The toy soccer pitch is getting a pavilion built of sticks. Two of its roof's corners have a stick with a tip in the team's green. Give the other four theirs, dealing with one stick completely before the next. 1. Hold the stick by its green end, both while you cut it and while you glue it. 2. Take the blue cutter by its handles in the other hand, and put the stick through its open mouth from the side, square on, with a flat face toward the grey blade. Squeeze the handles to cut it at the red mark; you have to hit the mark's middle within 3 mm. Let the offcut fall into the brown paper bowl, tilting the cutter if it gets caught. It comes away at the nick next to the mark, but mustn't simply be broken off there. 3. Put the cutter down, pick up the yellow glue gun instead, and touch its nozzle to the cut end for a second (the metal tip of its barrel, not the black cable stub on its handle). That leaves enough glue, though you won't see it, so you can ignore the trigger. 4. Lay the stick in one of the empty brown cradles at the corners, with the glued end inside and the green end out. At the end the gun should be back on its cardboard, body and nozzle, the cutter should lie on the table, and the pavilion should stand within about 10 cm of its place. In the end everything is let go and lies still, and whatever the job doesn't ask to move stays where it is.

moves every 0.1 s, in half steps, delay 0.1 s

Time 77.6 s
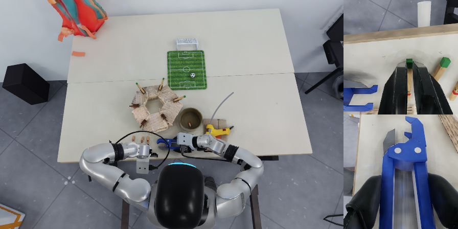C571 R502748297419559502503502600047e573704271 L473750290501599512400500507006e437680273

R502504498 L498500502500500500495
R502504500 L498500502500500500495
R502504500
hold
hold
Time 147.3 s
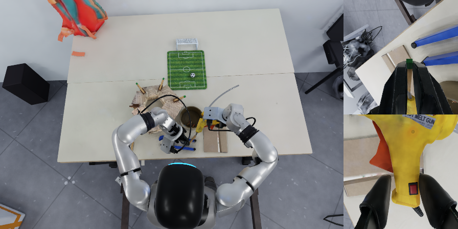C571 R549732318480598504513499599029e576680277 L519730295552579469439560551006e464674292

hold
hold
hold
hold
hold
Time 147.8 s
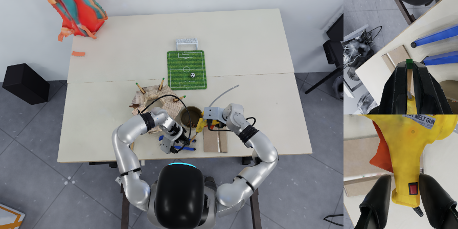C571 R549732319480598504513499599029e576680277 L519730295552579469439560552006e464674292

hold
hold
hold
hold
hold
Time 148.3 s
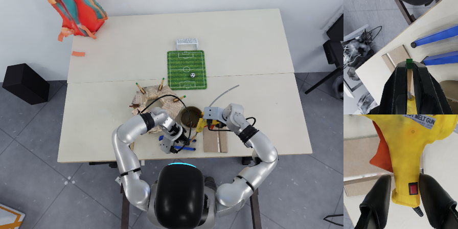C571 R549732319480598504513499599029e576680277 L519730295552579469439560552006e464674292

hold
hold
L489500489
L479498475
L479496475496490506495
